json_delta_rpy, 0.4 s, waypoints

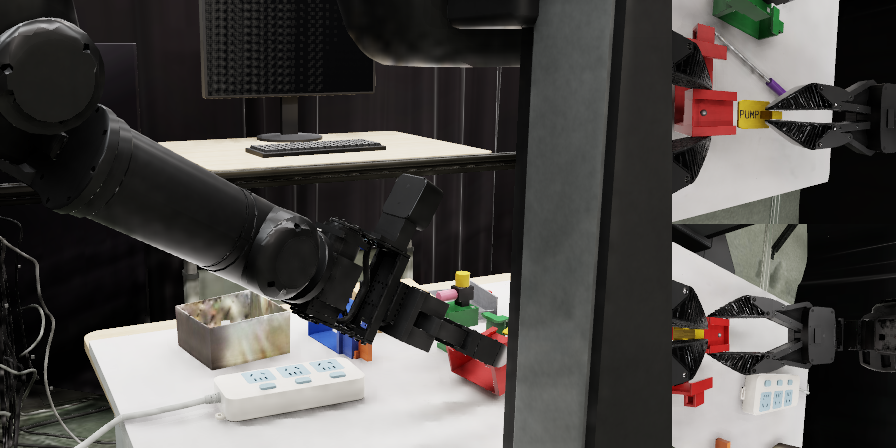R 149 -174 97, -11 89 -43, 99 13 2, 8. L 143 -118 58, 13 -87 -48, -99 -14 -1, 38. Camera -599 405 400, 89 -40 -21, -41 -91 0

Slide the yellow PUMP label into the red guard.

{"right": {"position": {"x": -0.1, "y": 4.8, "z": 3.5}, "rotation": {"roll": 1.0, "pitch": 0.1, "yaw": 0.2}, "grip": 0.00}, "left": {"position": {"x": 0.0, "y": 0.2, "z": -0.3}, "rotation": {"roll": 0.1, "pitch": 0.0, "yaw": 0.0}, "grip": 0.00}}
